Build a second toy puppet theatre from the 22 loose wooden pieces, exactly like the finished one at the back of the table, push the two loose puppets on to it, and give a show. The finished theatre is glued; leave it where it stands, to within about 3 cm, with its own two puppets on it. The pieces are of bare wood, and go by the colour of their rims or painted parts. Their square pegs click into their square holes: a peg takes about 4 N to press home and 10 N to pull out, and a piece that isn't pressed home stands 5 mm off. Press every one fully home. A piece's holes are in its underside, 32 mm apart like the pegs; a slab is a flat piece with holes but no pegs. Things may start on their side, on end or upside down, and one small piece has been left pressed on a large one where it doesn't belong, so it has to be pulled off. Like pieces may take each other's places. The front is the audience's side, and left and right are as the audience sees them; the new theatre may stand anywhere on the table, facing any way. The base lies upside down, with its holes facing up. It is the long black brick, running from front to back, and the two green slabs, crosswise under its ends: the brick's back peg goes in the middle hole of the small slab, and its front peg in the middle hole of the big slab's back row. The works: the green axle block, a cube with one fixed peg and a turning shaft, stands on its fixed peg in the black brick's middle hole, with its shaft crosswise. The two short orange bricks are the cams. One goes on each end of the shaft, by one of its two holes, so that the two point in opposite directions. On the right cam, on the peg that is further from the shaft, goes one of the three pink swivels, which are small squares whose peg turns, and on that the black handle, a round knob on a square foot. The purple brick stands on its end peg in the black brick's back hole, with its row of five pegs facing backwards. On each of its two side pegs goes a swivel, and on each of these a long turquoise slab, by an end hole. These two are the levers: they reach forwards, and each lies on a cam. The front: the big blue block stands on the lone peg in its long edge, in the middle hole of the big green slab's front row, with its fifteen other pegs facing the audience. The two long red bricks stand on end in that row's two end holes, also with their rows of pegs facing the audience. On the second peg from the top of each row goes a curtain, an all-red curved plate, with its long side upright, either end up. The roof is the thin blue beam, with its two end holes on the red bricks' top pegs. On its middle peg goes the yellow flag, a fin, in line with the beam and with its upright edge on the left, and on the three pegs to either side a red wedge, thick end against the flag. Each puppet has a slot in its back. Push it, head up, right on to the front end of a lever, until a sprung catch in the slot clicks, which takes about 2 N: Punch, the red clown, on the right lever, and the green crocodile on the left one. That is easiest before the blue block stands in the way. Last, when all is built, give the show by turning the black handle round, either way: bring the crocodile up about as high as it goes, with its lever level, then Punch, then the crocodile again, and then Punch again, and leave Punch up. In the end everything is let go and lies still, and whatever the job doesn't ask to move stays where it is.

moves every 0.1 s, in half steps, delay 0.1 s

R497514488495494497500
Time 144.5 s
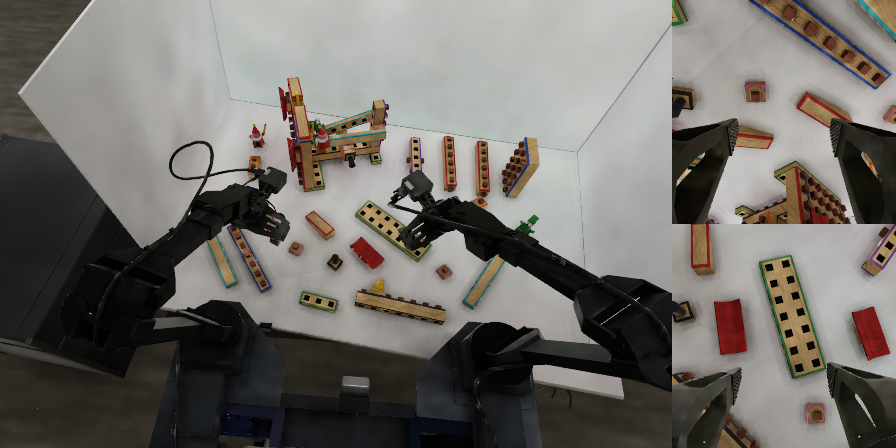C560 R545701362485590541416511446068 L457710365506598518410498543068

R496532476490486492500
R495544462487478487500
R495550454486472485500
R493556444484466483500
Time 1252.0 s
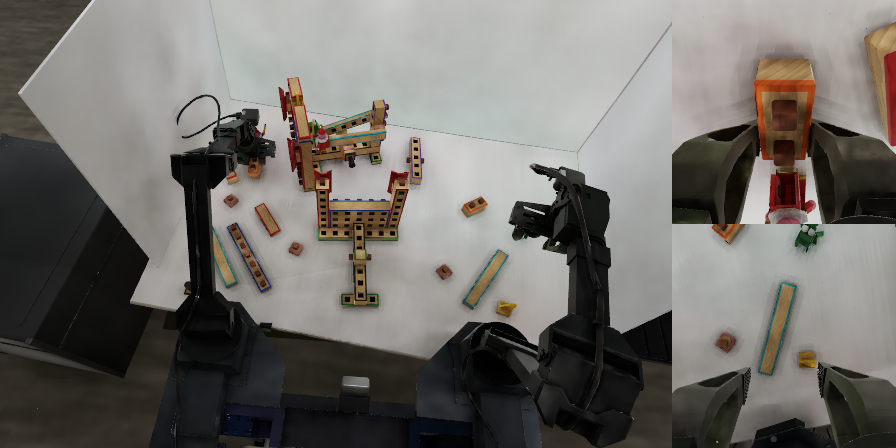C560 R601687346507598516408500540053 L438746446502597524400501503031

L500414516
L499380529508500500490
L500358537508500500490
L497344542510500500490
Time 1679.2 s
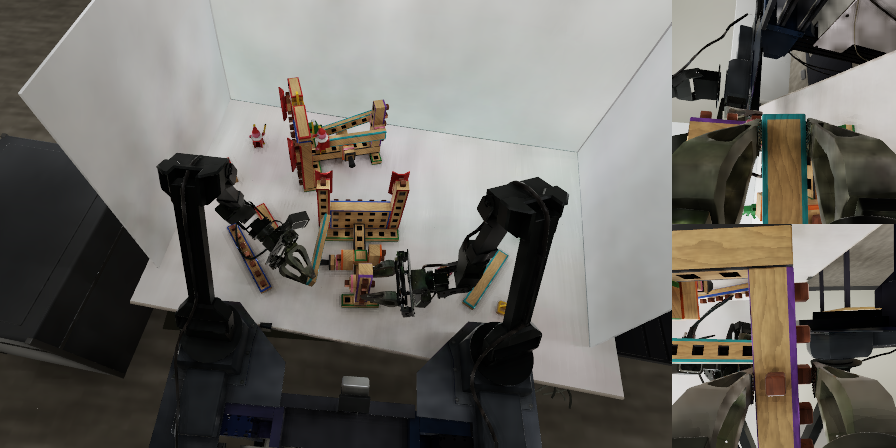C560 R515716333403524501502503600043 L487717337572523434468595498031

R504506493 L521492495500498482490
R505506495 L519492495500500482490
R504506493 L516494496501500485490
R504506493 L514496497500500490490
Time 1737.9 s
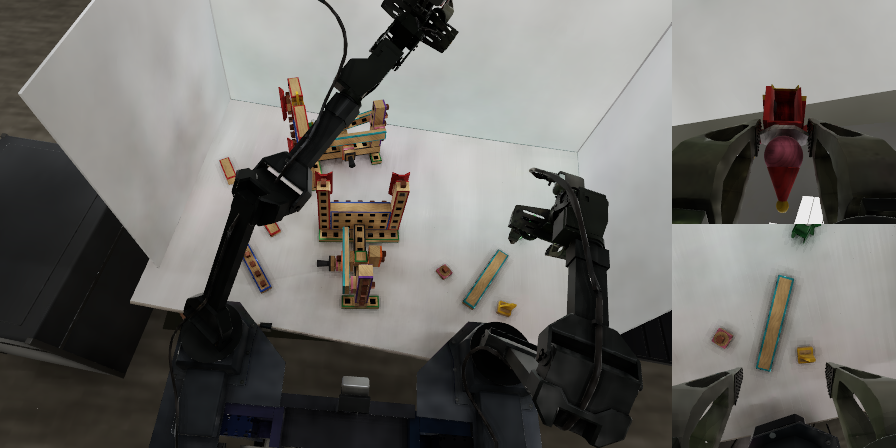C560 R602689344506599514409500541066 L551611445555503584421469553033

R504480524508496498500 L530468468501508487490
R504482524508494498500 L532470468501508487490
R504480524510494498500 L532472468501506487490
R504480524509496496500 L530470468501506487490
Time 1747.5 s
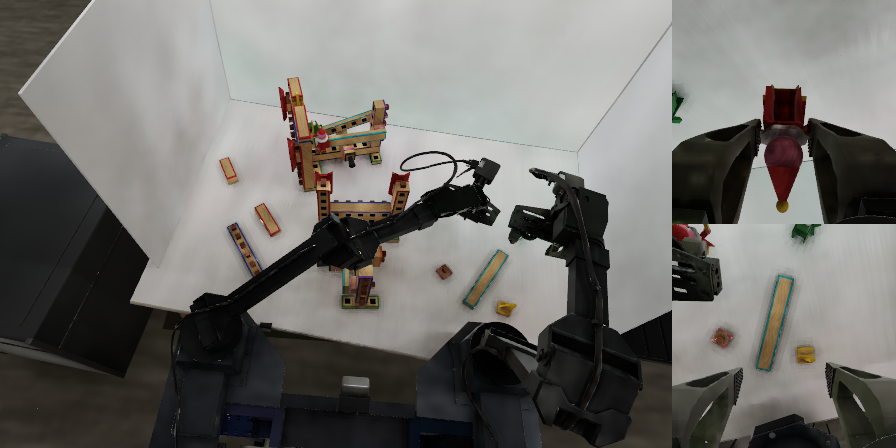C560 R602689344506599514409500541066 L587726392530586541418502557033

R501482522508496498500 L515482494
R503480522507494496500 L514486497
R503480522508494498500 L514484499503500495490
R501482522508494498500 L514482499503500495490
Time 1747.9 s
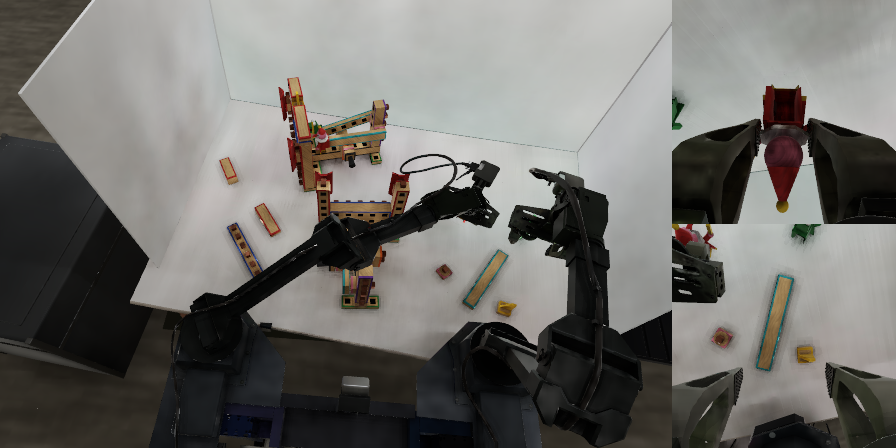C560 R602689344506599514409500541066 L587728391530586540418502557033

R501480522508496498500 L518478496503500493490
R504480524507496496500 L518472500504500491490
R503482522508496498500 L522468497506500490490
R504482524508496498500 L521472495504500491490
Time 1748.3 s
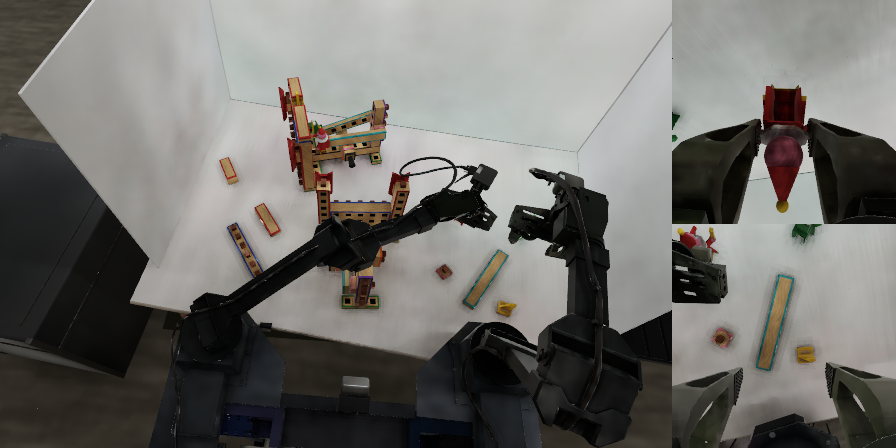C560 R601689344506599514409500541066 L586731391529587540417501556033

R501480522508496498500 L516480496504500493490
R503480522507496496500 L516480498504500493490
R503480522507496496500 L516478498504500493490
R504480524508496498500 L518480496502500491490
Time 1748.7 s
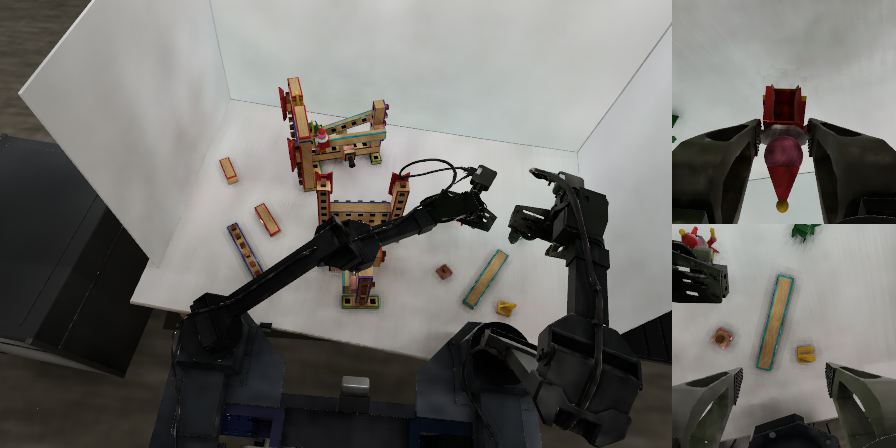C560 R602689344506599514409500541066 L586732391529587540417501556033

R502480524510494498500 L518480496502500491490
R502480524508494498500 L518478496503500493490
R504480524508496498500 L516476496503500493490
R503482522508496498500 L516470498504500491490
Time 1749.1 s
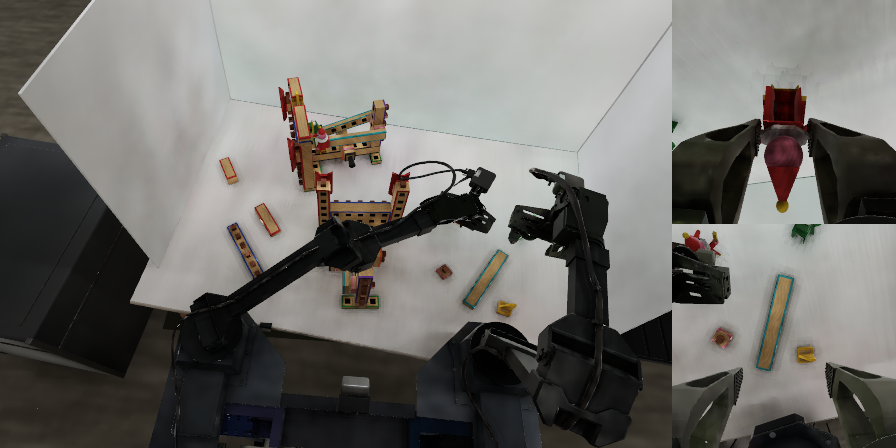C560 R601689344506599514409500541066 L586734391528587540417501556033

R502482524508496498500 L520462499506500490490
R504480524509494496500 L520458499504500491490
R503480522507494496500 L522456497504500491490
R504480524507494496500 L522456499504500491490
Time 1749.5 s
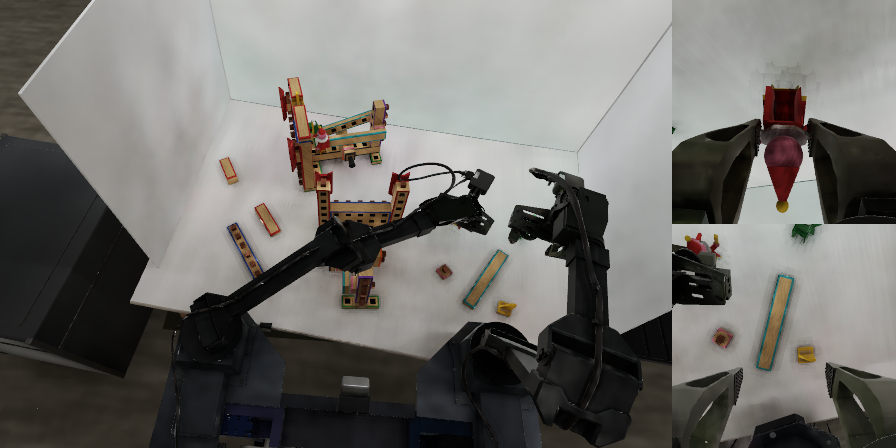C560 R601689344506599514409500541066 L586735391528587540417501556033

R501482522508496498500 L524454498506502488490
R503480522508496498500 L521458501504500491490
R504480524510494498500 L522456499506500490490
R501480522508494498500 L522454499506500490490
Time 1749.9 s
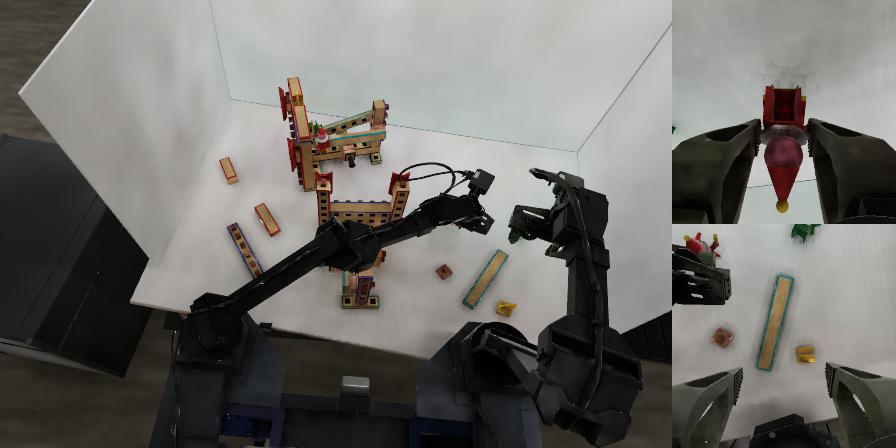C560 R601689344506599514409500541066 L586735391528587540417501556033

R504480524507496496500 L524454498506502488490
R501480522508496498500 L522458499504500489490
R501482520508496498500 L520458499504500491490
R504480524510496498500 L522456499504500491490
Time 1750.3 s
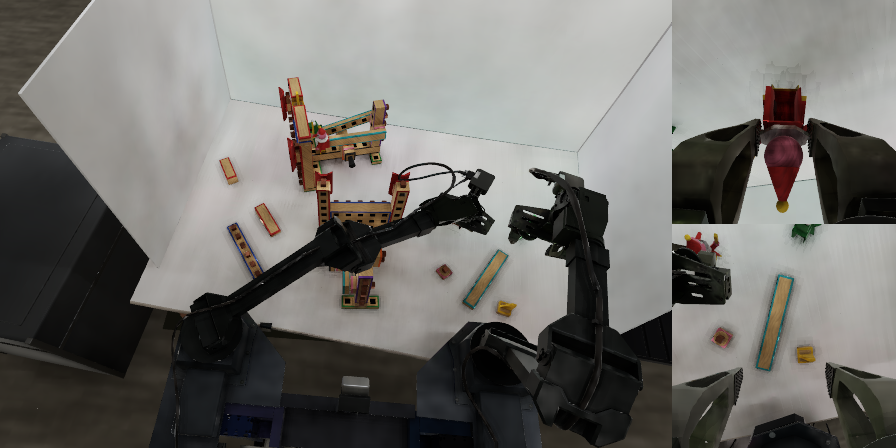C560 R601689344506599514409500541066 L586735391528587540417501556033

R504480524510496498500 L520458499504502491490
R503480522507496496500 L524456498506502488490
R503480522507494496500 L521458501506500490490
R503480522508496498500 L520460497504500491490
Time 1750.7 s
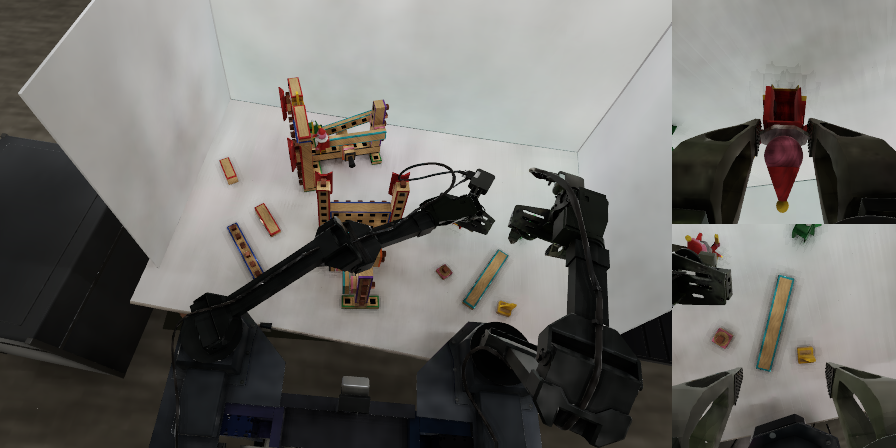C560 R602689344506599514409500541066 L586735391528587540417501556033

R501482520508496498500 L518460498504500493490
R501482522508496498500 L520458497504500491490
R503480522508494498500 L520456499504500491490
R504480524508496498500 L522456499506502490490
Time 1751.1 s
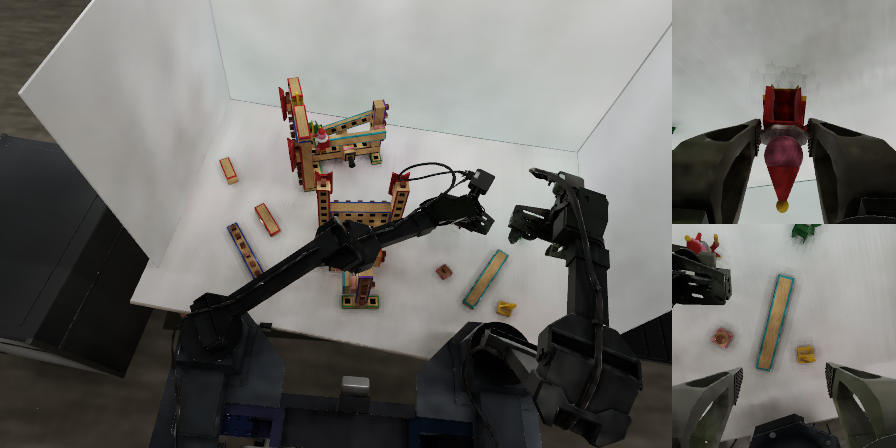C560 R601689344506599514409500541066 L586735391528587540417501556033

R503480522507496496500 L523456501506500488490
R501480522508496498500 L520458499504500491490
R501480522508494498500 L522454499504502491490
R501480522508494498500 L518456500504500491490
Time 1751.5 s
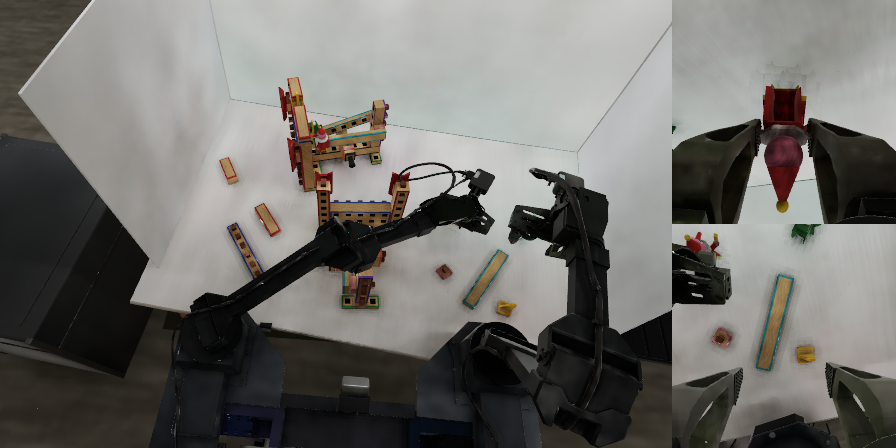C560 R601689344506599514409500541066 L586735391528587540417501556033

R501482522508496498500 L520460499506500490490
R504480524509496496500 L521458501506500490490
R504480524509496496500 L520456499504502491490
R503482522508496498500 L520460497504500491490
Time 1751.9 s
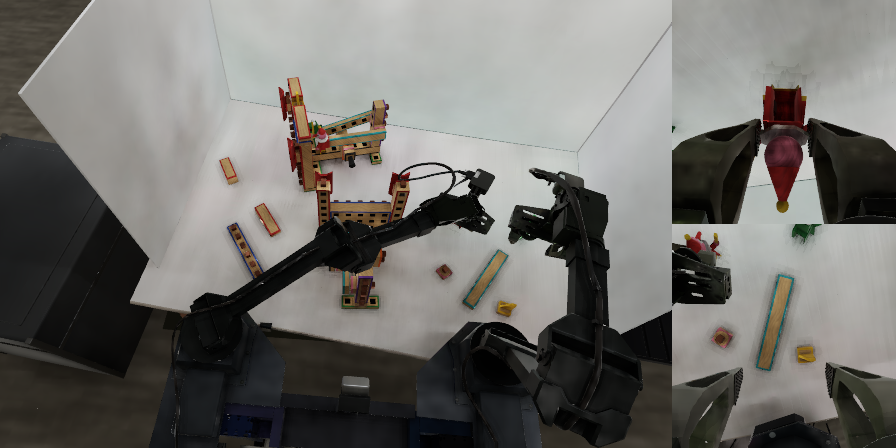C560 R602689344506599514409500541066 L586735391528587540417501556033

R501482522508494498500 L522456499504500489490
R501480522508494498500 L520460497504500491490
R503480522508496498500 L520458499504502491490
R505480521507496496500 L518458500504502491490
R503480522507496496500 L526454496507502488490
R501482522508494498500 L529456493509504488490
R503482522508496498500 L529452493509504488490
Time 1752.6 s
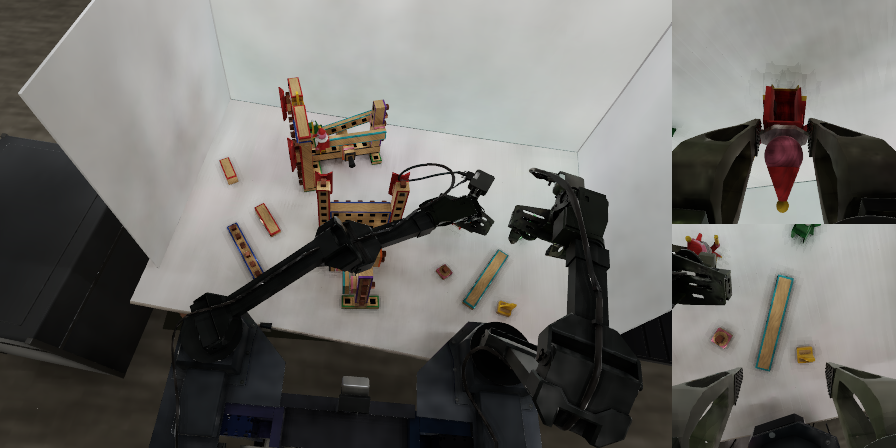C560 R602689344506599514409500541066 L586736391529587540418501557033

R502480524508494498500 L527452492507504488490
R503482522508496498500 L531446493509504486490
R504480524510496498500 L532444495509502486490
R503482522508496498500 L530436497509502486490
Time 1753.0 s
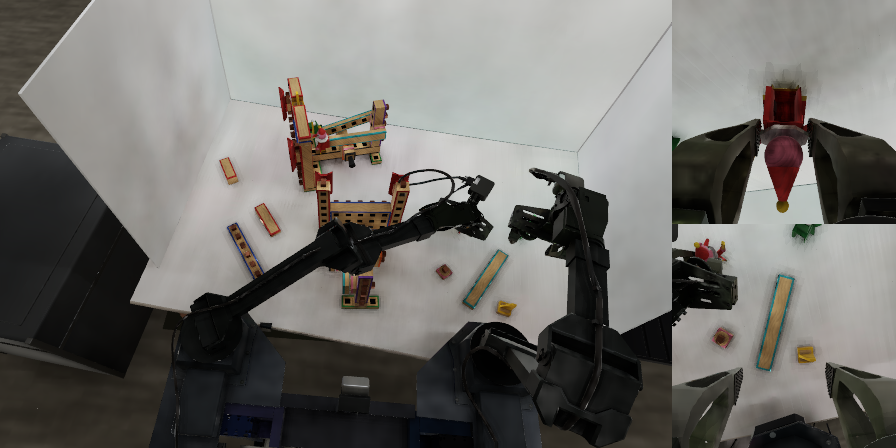C560 R601689344506599514409500541066 L587739389530586541419500558033

R501482522507494496500 L526440498507502486490
R503480522508496498500 L524446498506500488490
R501482522508494498500 L527442500506500488490
R503482522508496498500 L525448500506500488490
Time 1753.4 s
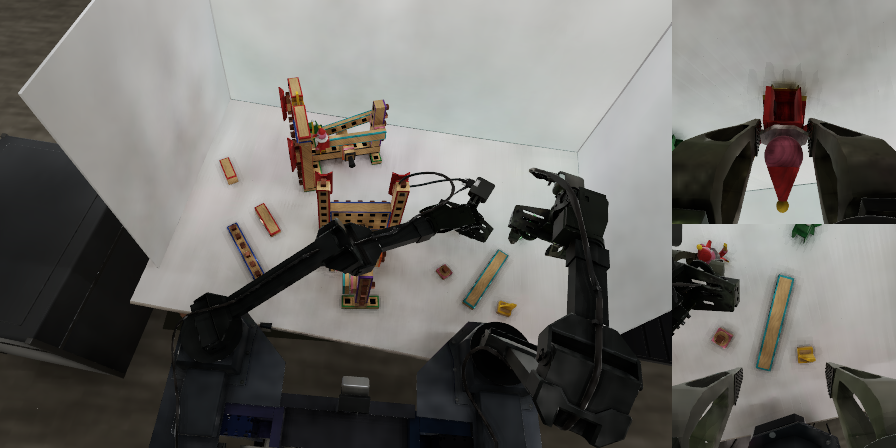C560 R601689344506599514409500541066 L587739389530586541419500559033

R503480522507494496500 L525448500506500488490
R503480522507496496500 L525450500505500486490
R503480522507496496500 L522456499504500489490
R502480524508494498500 L522460497504502491490
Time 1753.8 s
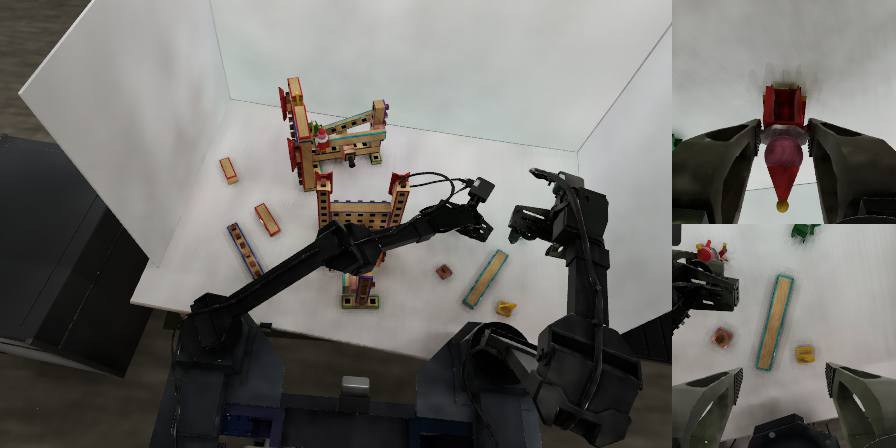C560 R602689344506599514409500541066 L587739389530586541419501558033

R502480524510494498500 L520462499504500491490
R504480524508496498500 L521462495504500491490
R503480522508496498500 L520462499504500491490
R503480522508496498500 L520464497504500491490
R502478524510494498500 L520462497504502491490
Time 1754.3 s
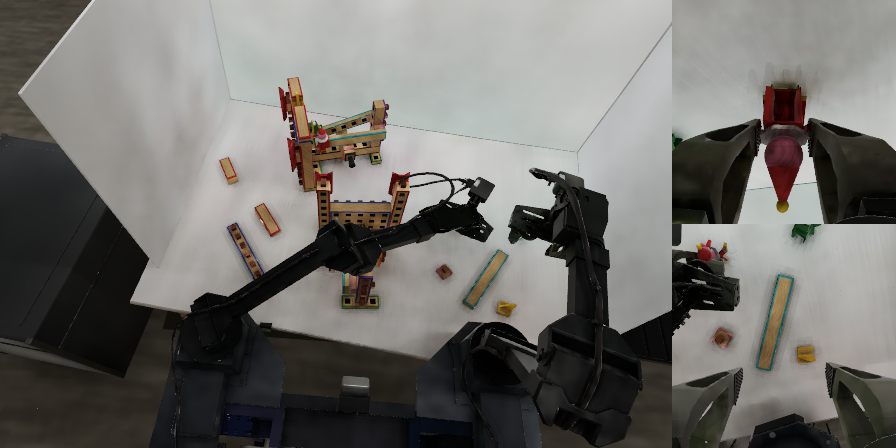C560 R601689344506599514409500541066 L587739389531586541419501558033

R501480522508496498500 L520462497504500491490
R504480524509496496500 L520462497504500491490
R501480522507494496500 L520462497504500491490
R503480522508496498500 L518462498502500491490
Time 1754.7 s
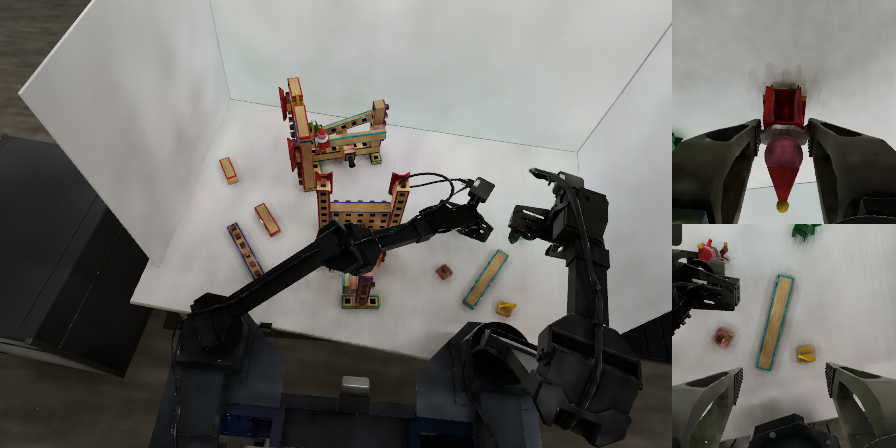C560 R602689344506599514409500541066 L587739389531585542419501558033

R501482522508494498500 L518462498504502493490
R501480522508496498500 L518462498504500491490
R503482522508496498500 L520460497504500491490
R501482522508494498500 L520460497502500491490
R503480522508496498500 L519462495503502493490
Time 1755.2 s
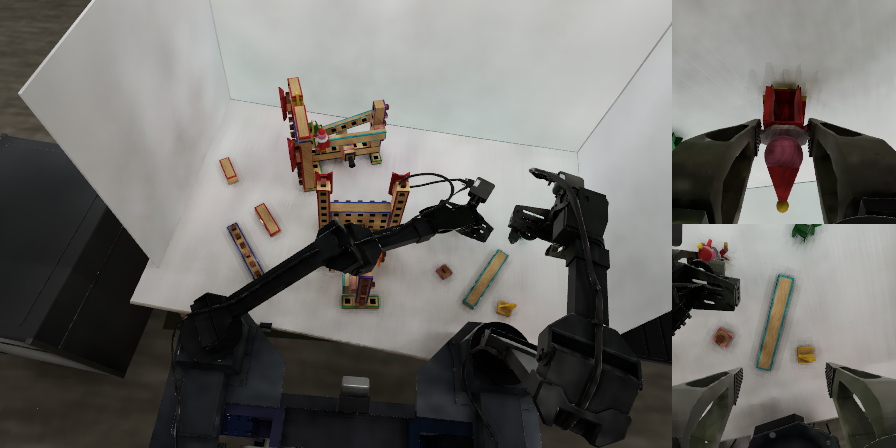C560 R601689344506599514409500541066 L588739389531585542419501558033

R501480522508496498500 L518460498502500491490
R503480522507496496500 L518464498503500493490
R501480522508494498500 L520462497504502491490
R504480524508496498500 L520460497504502491490
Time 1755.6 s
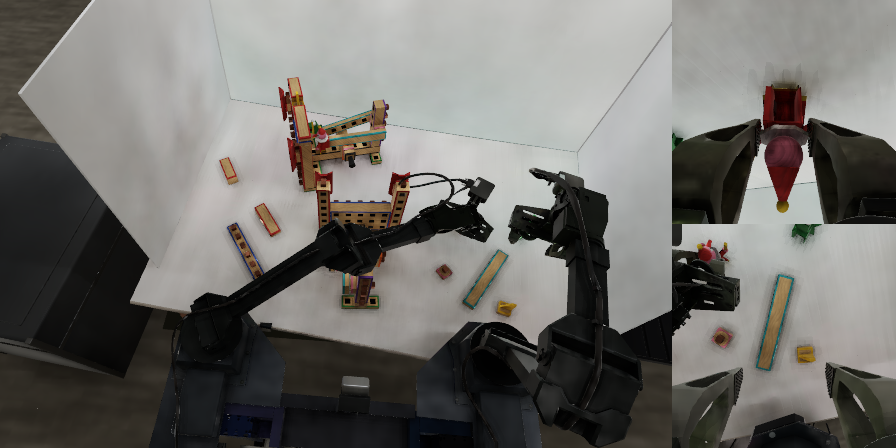C560 R601689344506599514409500541066 L587739389531586541419501558033

R504480524510496498500 L520460497504502491490
R504480524510496498500 L520462497503500493490
R504480524507494496500 L518460500504500491490
R501480522508496498500 L520460499504500491490
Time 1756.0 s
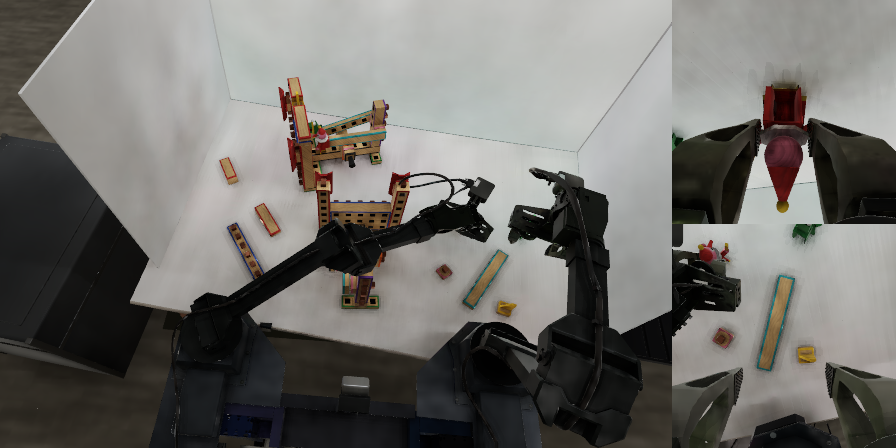C560 R601689344506599514409500541066 L587739389531586541419501558033

R503482522507496496500 L520460499504502491490
R504480524510496498500 L516462500504500493490
R501482520508494498500 L518462498504500491490
R501480522508494498500 L520460499504500491490
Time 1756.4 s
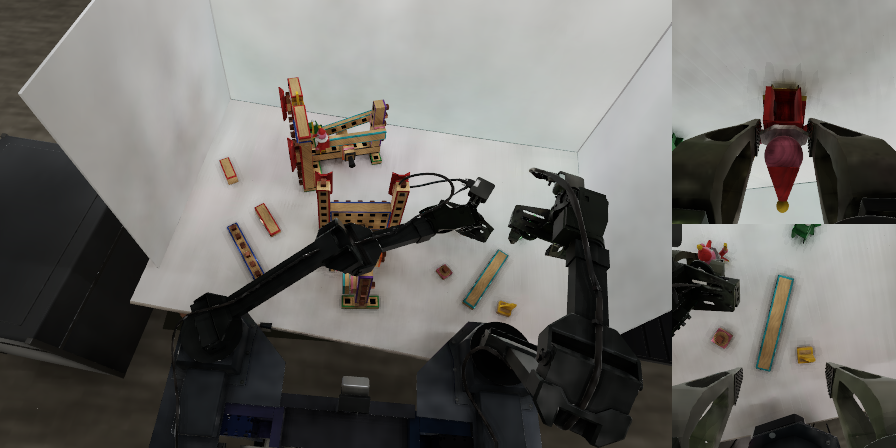C560 R602689344506599514409500541066 L587739389531585542419501558033

R501480522508496498500 L520460497502500491490
R503480522507496496500 L520460497502500491490
R505480523509496496500 L518464500502500491525
R503480522508494498500 L518462498502500491525
R504480524508496498500 L520462499504500491521
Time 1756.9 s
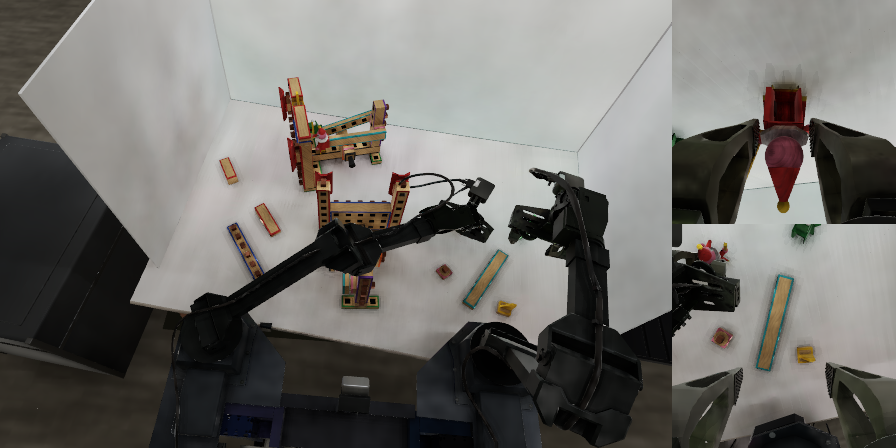C560 R602689344506599514409500541066 L587740389531586541419501558045

R503482522508496498500 L518460500504502493500
R503480522507494496500 L518462500504502493500
R503480522507496496500 L520458499504500491500
R503482522508496498500 L520460499504500491500
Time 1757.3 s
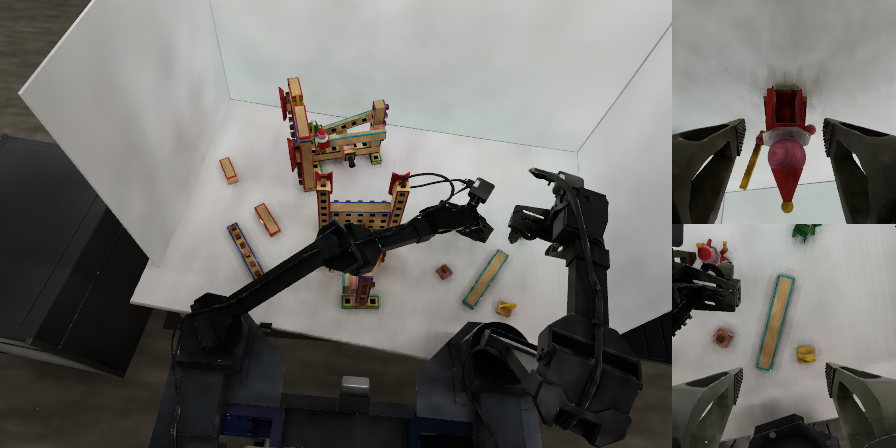C560 R601689344506599514409500541066 L587740389531586541419501558057

R503480522508496498500 L518462500504502491500
R501480522508496498500 L520460497504502491500
R504480524510496498500 L515452492504500491500
R503480522507496496500 L513442485506500490500
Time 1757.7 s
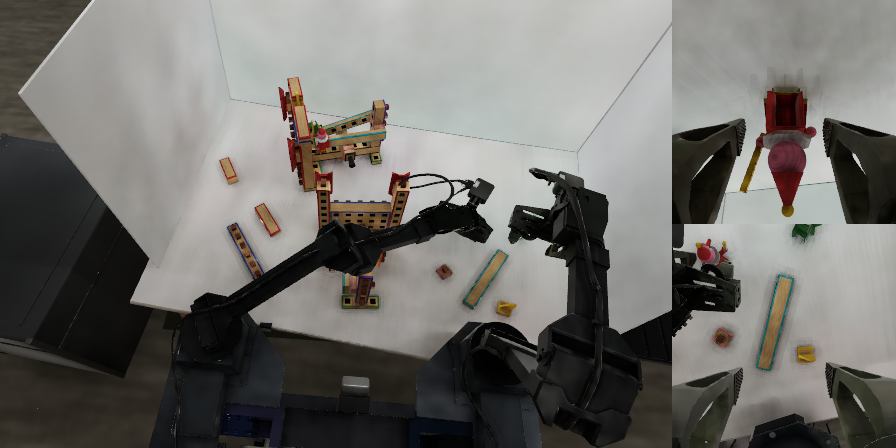C560 R601689344506599514409500541066 L587741388530586541419501558057

R503480522507496496500 L514432489506500488500
R503482522508496498500 L524410488507502486500
R501482522508494498500 L522410491506502488500
R503480522508494498500 L521406493506500488500
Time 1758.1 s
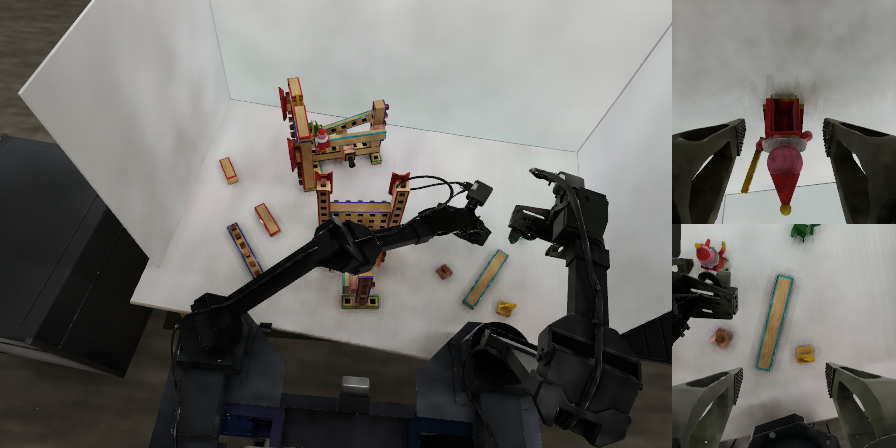C560 R602689344506599514409500541066 L585739386530586541419500558057

R504480524509494496500 L518404496506500488500
R504480524510496498500 L518406496506500488500
R503480522508496498500 L519414495506500488500
R503480522508496498500 L520416497504500489500
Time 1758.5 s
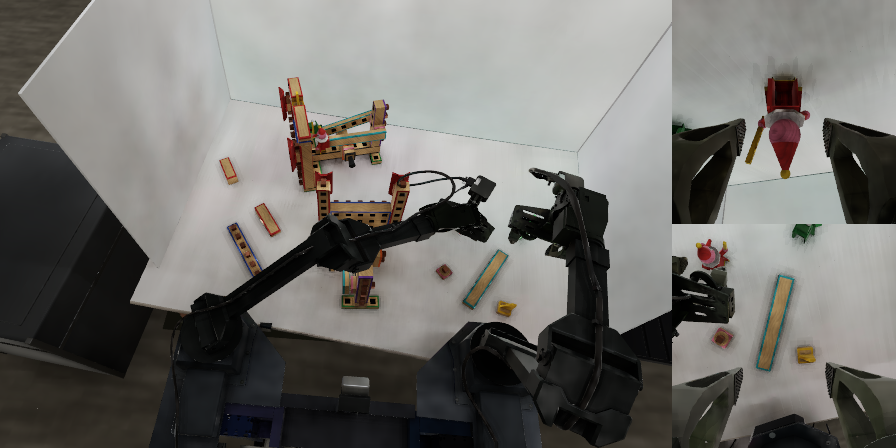C560 R601689344506599514409500541066 L585733386530586542419500558057

R504480524508496498500 L518414500504500489500
R504480524508496498500 L520406506505500486500
R502480524510496498500 L523396509507500484500
R503482522507496496500 L519398510507500486500
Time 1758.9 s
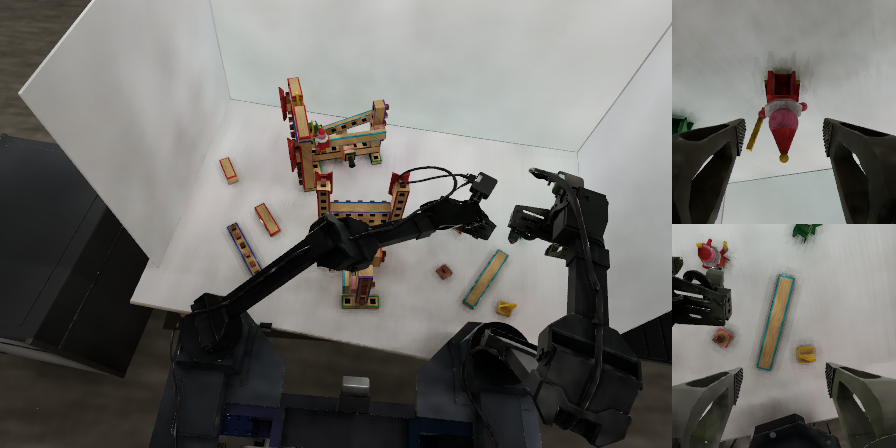C560 R601689344506599514409500541066 L584729385529586541418500558057

R504480524509496496500 L517398512507500486500
R504480524510496498500 L516398515507500486500
R503480522508496498500 L518400514505500486500
R501482522508494498500 L511400522505498486500
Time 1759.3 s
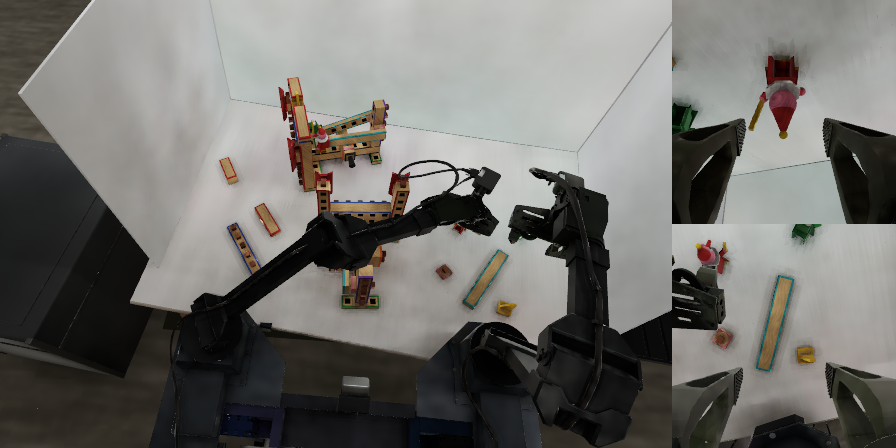C560 R602689344506599514409500541066 L584724385529586541419500558057

R503482520507494496500 L504404526506496488500
R503480522507496496500 L499406529507494486500
R503482522508496498500 L497404530505494486500
R503480522508494498500 L494408528506496488500
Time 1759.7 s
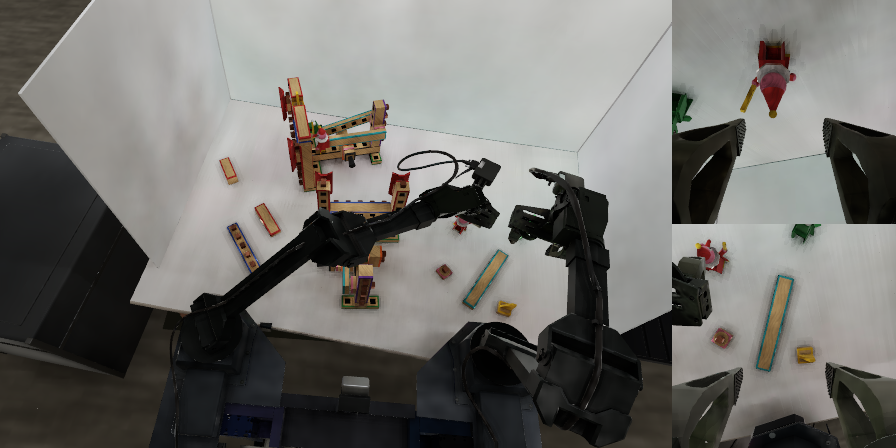C560 R602689344506599514409500541066 L583719388529586541418500557057

R501480522508494498500 L492416529506496490500
R501480522508496498500 L493416524506496490500
R503480522508496498500 L497420521506498490500
R505480521507496496500 L495422522506498488500
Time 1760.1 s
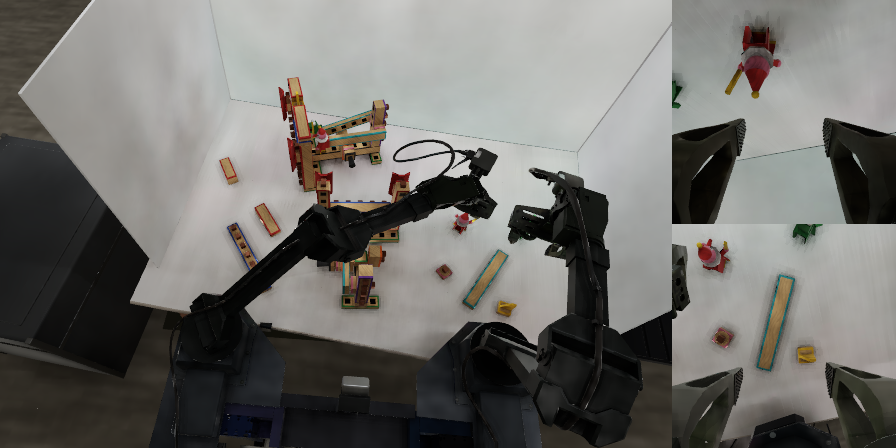C560 R601689344506599514409500540066 L580714391527587542417500555057

R504482524508496498500 L491424525504496489500
R503480522509496496500 L487422526504494491500
R501482522508496498500 L486422528506494490500
R504480524510496498500 L484420530506496490500
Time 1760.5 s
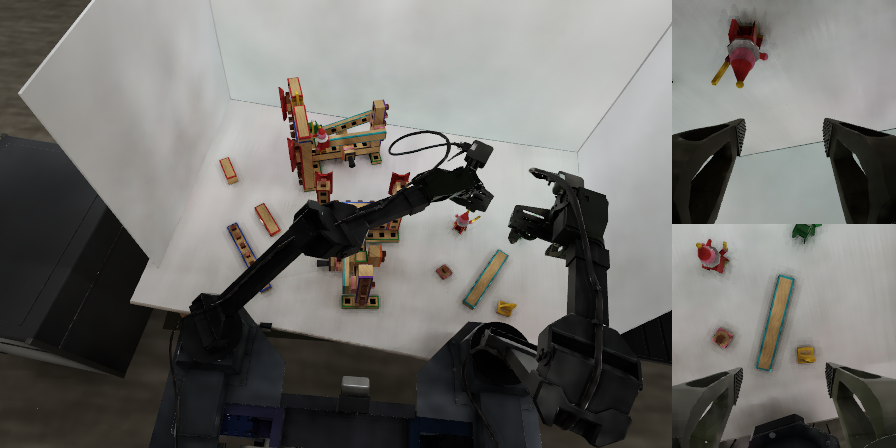C560 R601689344506599514409500541066 L576711394526587541415500553057

R501482522508496498500 L487422526506496490500
R501480522508496498500 L486426526506496490500
R503480522507494496500 L489430521504496491500
R503480522507494496500 L489430521504496491500
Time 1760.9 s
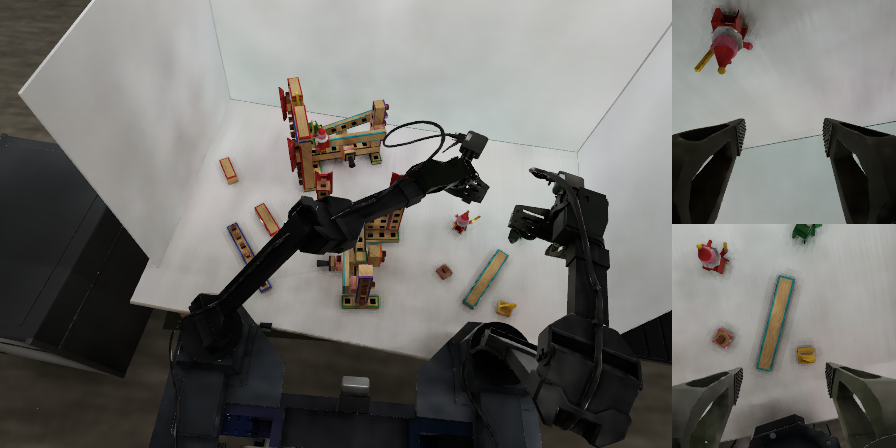C560 R601689344506599514409500541066 L573707397525587542414500552057

R503482520508496498500 L483428524506496492500
R501480522508496498500 L483424524506496490500
R501482522508496498500 L480426527506494490500
R503480522507496496500 L481426525506494490500
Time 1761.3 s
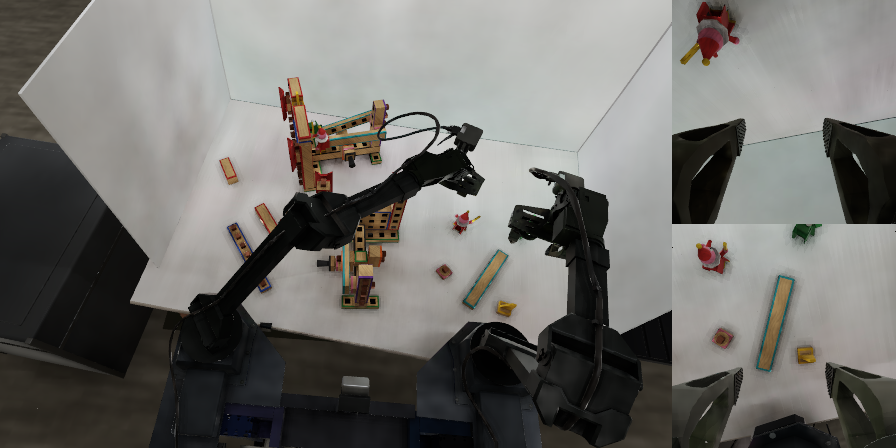C560 R601689344506599514409500541066 L569704399524588542413499550057

R503480522507494496500 L481430523506496492500
R503482522508494498500 L482428521504496493500
R503480522508496498500 L486430520506496490500
R501480522508496498500 L483432523506496490500
